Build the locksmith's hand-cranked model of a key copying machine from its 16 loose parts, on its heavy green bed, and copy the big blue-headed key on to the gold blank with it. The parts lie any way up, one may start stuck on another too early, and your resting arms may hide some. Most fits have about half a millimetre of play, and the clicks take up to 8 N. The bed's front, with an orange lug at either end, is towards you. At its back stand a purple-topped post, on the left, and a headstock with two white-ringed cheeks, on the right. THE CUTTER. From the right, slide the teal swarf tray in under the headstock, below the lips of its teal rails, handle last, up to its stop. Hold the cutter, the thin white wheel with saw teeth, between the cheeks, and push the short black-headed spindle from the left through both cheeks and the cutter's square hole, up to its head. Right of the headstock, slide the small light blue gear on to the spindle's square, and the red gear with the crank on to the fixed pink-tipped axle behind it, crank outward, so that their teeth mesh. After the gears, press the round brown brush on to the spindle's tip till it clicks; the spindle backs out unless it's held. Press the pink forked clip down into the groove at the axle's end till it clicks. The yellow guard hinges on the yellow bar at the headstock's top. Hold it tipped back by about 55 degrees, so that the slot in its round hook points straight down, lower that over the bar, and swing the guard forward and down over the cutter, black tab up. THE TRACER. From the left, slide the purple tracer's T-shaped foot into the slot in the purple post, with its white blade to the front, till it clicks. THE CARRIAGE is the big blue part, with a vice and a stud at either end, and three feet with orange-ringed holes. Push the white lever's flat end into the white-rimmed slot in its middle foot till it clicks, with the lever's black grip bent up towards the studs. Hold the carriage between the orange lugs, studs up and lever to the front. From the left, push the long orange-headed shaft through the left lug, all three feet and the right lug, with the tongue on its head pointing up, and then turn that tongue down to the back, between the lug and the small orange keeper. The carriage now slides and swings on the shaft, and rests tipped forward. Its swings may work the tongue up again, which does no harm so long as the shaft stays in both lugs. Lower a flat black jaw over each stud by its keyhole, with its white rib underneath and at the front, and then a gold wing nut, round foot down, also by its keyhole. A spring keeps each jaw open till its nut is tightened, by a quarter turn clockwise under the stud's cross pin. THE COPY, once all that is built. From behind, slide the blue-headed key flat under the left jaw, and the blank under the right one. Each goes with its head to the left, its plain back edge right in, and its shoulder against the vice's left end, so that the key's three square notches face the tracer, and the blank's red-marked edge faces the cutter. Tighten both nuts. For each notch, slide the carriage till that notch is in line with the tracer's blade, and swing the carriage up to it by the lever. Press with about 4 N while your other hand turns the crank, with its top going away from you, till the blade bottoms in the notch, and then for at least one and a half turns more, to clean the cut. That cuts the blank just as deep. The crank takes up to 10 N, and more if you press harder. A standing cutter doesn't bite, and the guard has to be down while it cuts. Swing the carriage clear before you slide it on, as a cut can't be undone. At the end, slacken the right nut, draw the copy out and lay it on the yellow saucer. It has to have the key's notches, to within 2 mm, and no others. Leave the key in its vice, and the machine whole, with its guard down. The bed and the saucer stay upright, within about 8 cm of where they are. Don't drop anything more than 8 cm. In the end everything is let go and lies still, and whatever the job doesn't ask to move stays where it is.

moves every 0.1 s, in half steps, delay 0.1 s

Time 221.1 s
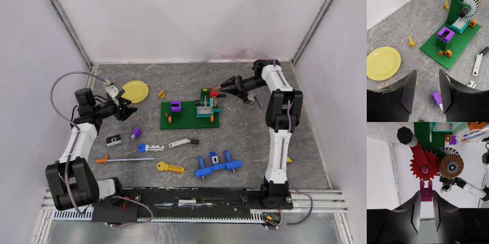C561 R532705406414552498500497400021 L439692379573530562565501424039

R502504501
hold
R502504496
R502504496
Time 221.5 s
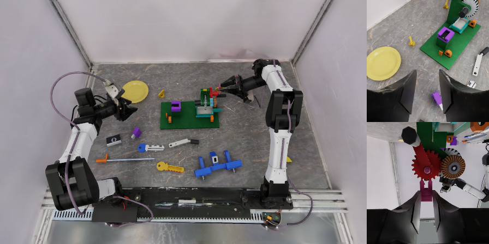C561 R532705407414552499500499400021 L439692379573530562565501424039

R502504496
hold
hold
hold
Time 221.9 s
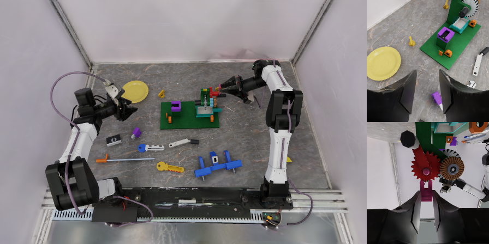C561 R532706407414552499500499400021 L439692379573530562565501424039

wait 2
R500502500
R500506500
R500508500
R500508500
R500508500
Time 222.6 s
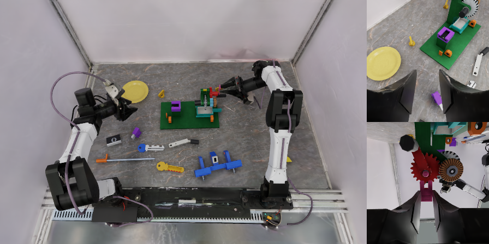C561 R532707406414552499500498400021 L439692379573530562565501424039

R499508502
R499508502
R501508503
R499508502
